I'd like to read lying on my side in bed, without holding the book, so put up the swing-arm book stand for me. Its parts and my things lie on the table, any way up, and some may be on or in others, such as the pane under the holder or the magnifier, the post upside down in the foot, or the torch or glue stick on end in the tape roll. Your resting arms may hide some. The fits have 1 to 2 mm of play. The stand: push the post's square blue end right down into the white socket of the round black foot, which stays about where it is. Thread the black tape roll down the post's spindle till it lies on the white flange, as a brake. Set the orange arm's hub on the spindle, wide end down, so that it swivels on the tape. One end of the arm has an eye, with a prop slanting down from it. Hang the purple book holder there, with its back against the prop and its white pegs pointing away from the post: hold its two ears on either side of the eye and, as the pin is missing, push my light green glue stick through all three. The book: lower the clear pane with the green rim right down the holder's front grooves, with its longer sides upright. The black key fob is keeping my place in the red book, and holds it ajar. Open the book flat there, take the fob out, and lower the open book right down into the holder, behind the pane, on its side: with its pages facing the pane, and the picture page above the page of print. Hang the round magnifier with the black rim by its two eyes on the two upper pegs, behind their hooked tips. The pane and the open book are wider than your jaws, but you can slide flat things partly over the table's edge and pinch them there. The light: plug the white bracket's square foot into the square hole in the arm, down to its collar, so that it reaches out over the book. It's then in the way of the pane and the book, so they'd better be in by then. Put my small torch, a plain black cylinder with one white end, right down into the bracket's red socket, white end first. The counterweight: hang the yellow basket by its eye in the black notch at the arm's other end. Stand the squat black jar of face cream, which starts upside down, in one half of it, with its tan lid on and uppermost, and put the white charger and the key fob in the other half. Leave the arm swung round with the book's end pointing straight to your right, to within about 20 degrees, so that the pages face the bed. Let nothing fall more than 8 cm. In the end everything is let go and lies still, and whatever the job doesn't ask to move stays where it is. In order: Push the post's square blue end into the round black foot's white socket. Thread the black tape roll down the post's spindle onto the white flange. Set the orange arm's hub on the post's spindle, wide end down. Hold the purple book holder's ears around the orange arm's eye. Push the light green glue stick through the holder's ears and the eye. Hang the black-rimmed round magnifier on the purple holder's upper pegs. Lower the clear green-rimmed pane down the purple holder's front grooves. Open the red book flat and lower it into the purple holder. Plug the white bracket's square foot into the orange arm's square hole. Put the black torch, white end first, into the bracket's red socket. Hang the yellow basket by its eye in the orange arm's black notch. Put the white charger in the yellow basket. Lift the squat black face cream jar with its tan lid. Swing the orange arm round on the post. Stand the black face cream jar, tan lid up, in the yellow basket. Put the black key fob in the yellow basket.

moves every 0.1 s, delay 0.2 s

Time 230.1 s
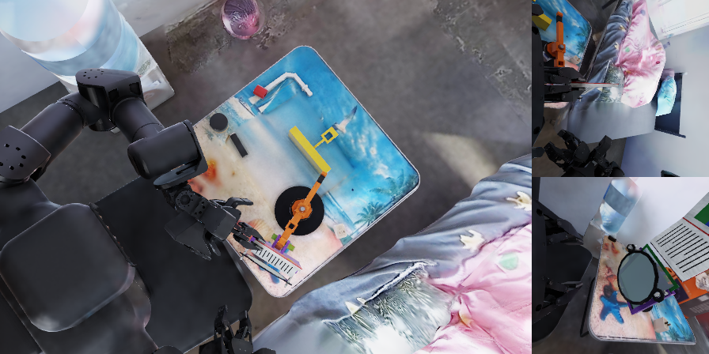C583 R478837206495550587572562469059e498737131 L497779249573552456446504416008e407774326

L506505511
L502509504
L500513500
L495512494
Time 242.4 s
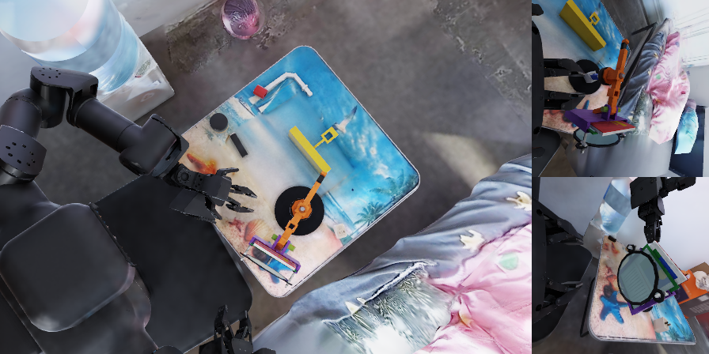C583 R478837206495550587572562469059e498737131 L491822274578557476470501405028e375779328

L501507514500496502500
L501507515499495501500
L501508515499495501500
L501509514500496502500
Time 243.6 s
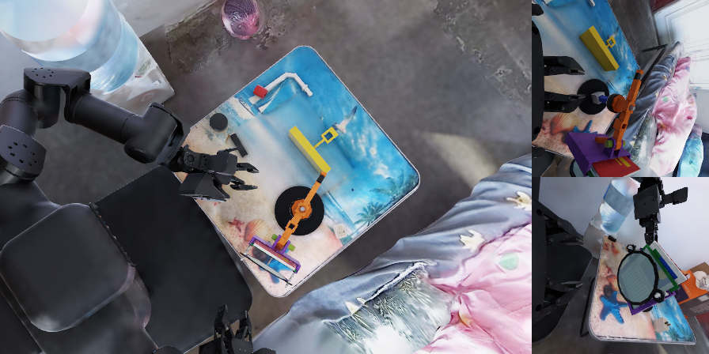C583 R478837206495550587572562469059e498737131 L493830291578561488487498401034e373779328

L501507515500496502500
L501507514500495501500e498504495
L501506513499496501500e498504495
L500508512499496501500
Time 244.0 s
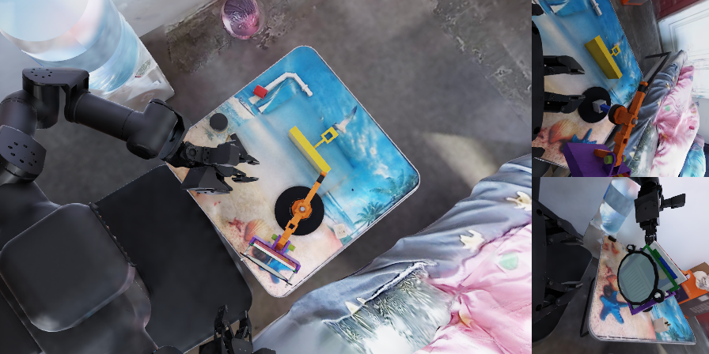C583 R478837206495550587572562469059e498737131 L493832297578562493493497400035e372780327

L502507514500495501500
L501507513499495502500
L501507514499496501500
L501507515500496501500
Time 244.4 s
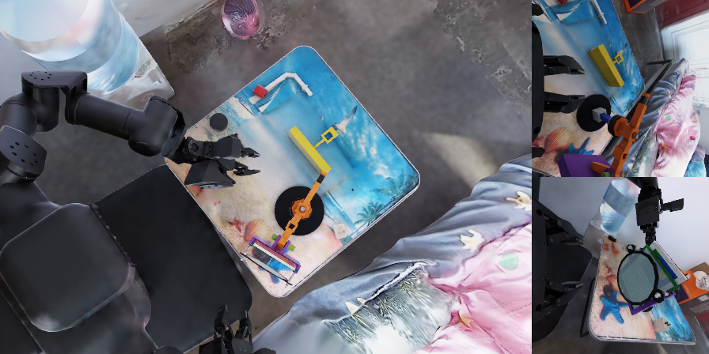C583 R478837206495550587572562469059e498737131 L494834302577563496499496400035e372781326

L501508513500496502500
L501507513499495502500
L501506513499496501500
L501506514500496501506
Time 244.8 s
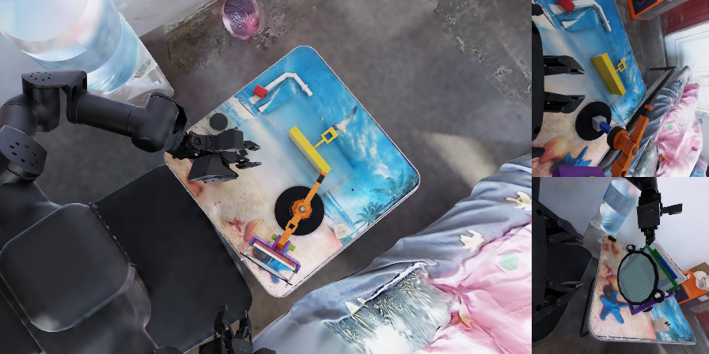C583 R478837206495550587572562469059e498737131 L495837308576565501505495400035e372781326

L501508513499496501506
L501508513499495501500
L501508514499495501500
L501507513499496501500
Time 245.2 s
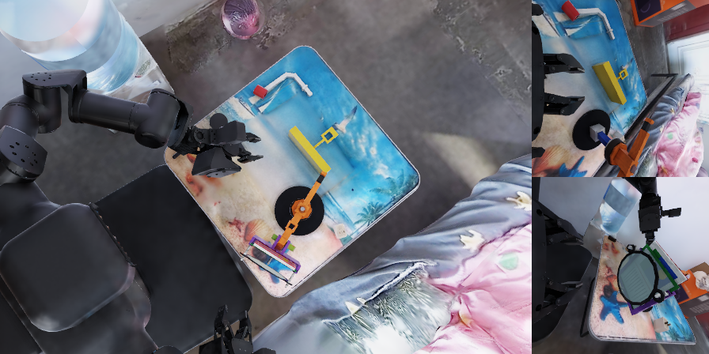C583 R478837206495550587572562469059e498737131 L495839313575566505510495401040e373781326

L501507514500496502500
L501507513499496502500
L502505513499496501500
L502505514500495501500
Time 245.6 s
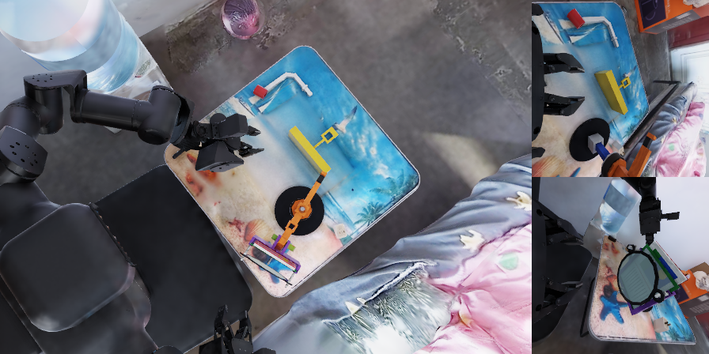C583 R478837206495550587572562469059e498737131 L495842318573567508517494402040e374782325

L503505514500495501500
L502506514499496501500
L502506515500496501500
L502506515500495501500
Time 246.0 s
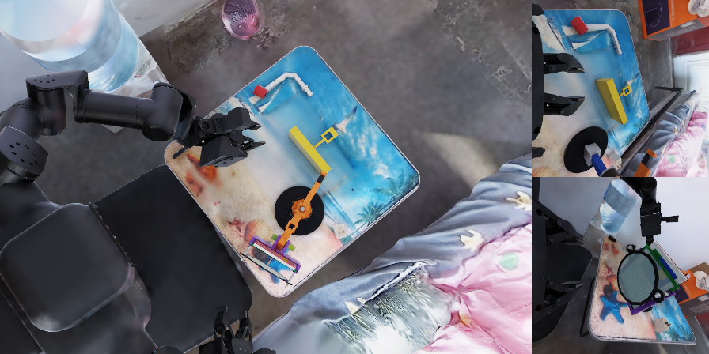C583 R478837206495550587572562469059e498737131 L496844323572568512522494403040e375782325

L503505515499495501500
L502505515499495501500
L502505514500496501500e504504495
L502506513500496501500
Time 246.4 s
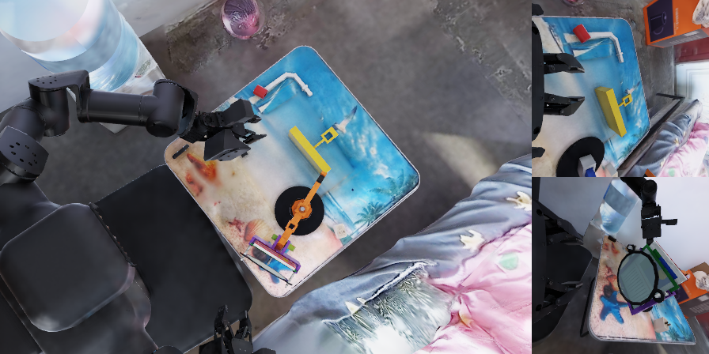C583 R478837206495550587572562469059e498737131 L496847329570570516528494404040e377783324

L501507513499496501500
L500508514499496501500
L501506514499495501500
L502505514500495501500
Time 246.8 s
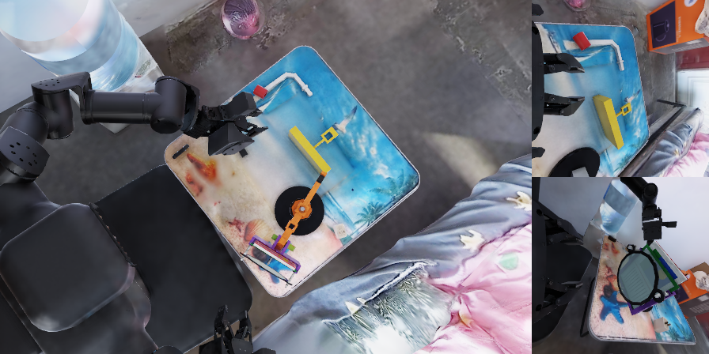C583 R478837206495550587572562469059e498737131 L497849334568571519533494406040e379784323

L502505515500496501500
L502506515500496501500
L502505514500496501500
L502505513499496501500
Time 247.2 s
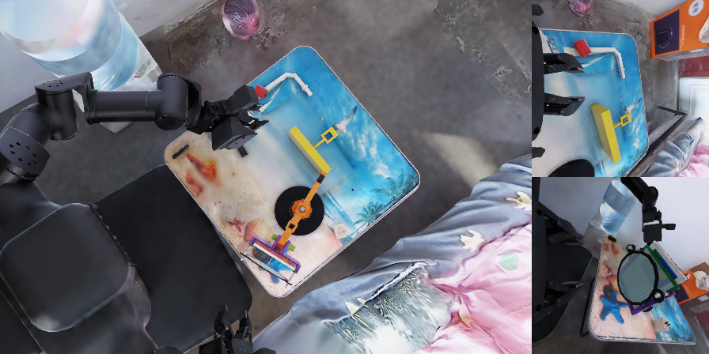C583 R478837206495550587572562469059e498737131 L498852340565572523539494408040e381784322

L502505515499495501500
L502506515500495501500
L502506514500495501500
L502506515500496501500
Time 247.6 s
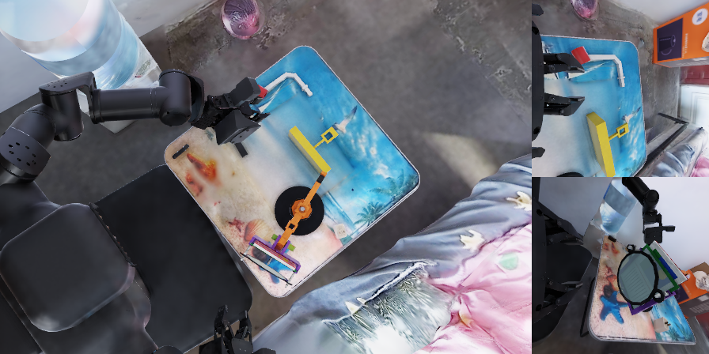C583 R478837206495550587572562469059e498737131 L498854345563573527545494411040e384785322

L502505516499496501500
L502505515499495501500
L502505513500496501500
L501505512500496501500
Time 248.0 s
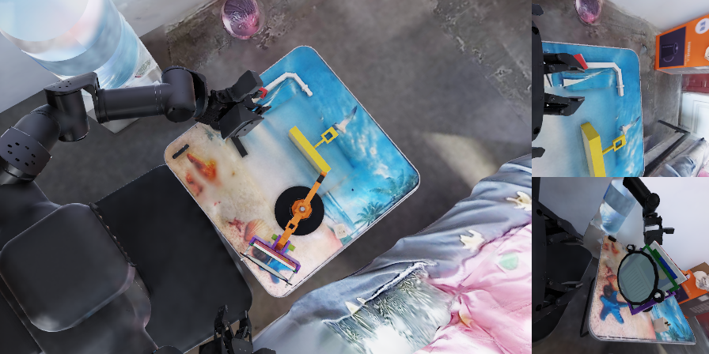C583 R478837206495550587572562469059e498737131 L499856351560574529550493414040e387785322

L501504512500496501500
L502504510500497501500
L502503509500497500500
L501503508
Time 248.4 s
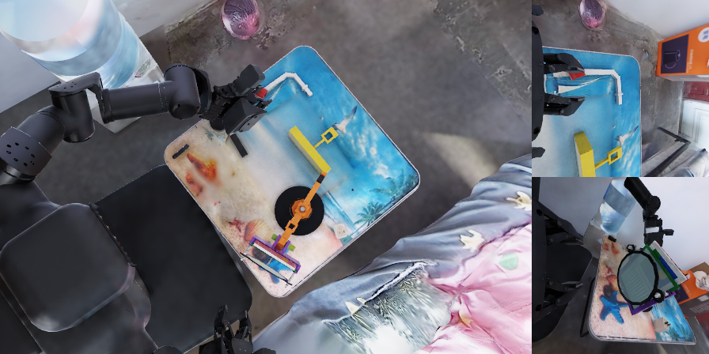C583 R478837206495550587572562469059e498737131 L499858355558575532554494416040e390785321

L501503507499498501500
L501503507
L502501506500498500500
L500502506
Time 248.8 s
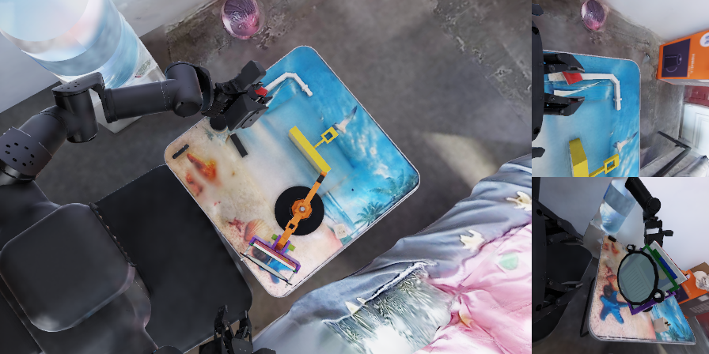C583 R478837206495550587572562469059e498737131 L500859358557576533556494417040e392784321

L501502505500498500500
L501502505
L501501505500498501500
L501501505
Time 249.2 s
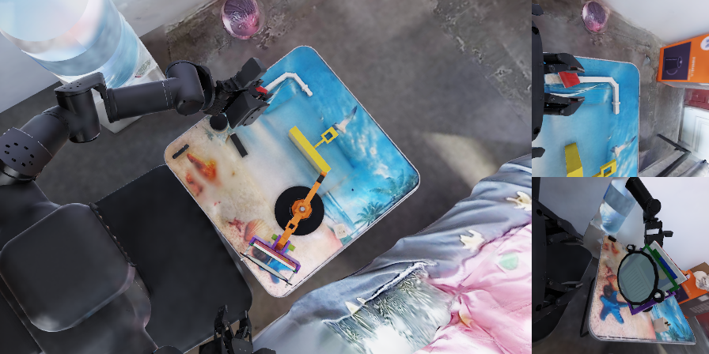C583 R478837206495550587572562469059e498737131 L500861360555576534558494419040e394784321

L501501505
L501502505500498500500
L501502505
L501502504
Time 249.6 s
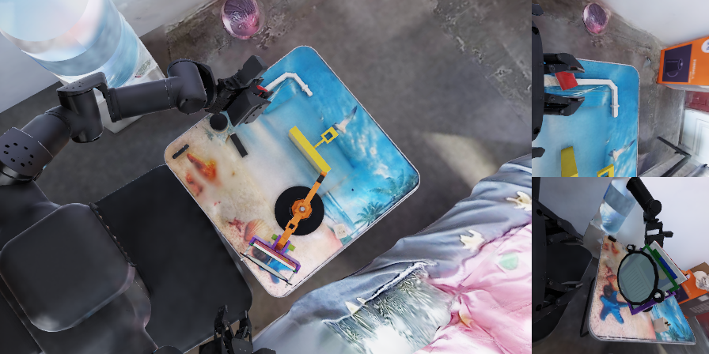C583 R478837206495550587572562469059e498737131 L500861362554576535560494420040e395784321

L501502505500499500500
L501502504499498501500
L501500502
hold
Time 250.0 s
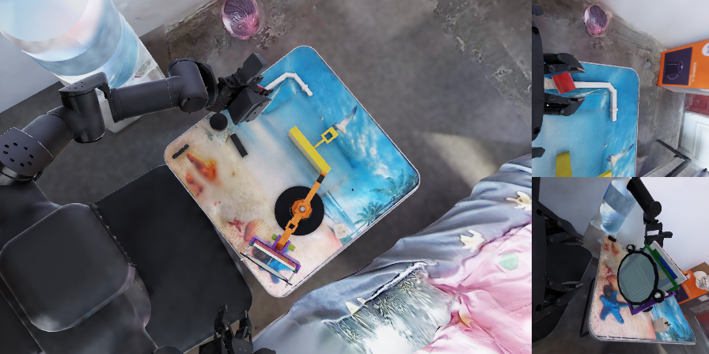C583 R478837206495550587572562469059e498737131 L500862363553577536561494421040e396783321

hold
hold
L503505502
L506510503
L507513504
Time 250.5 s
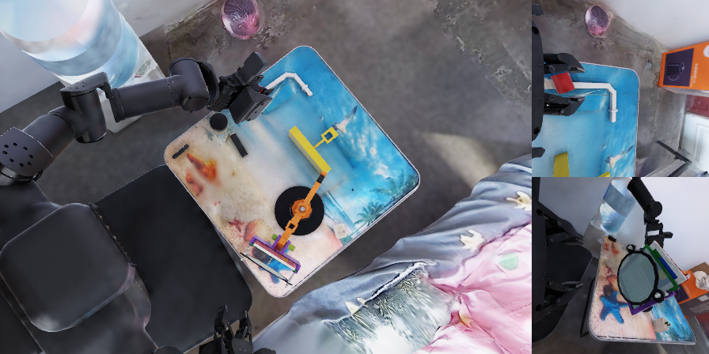C583 R478837206495550587572562469059e498737131 L500862364553577536562494422040e398783320

L504509502
L504508503
L506509504
L505508503
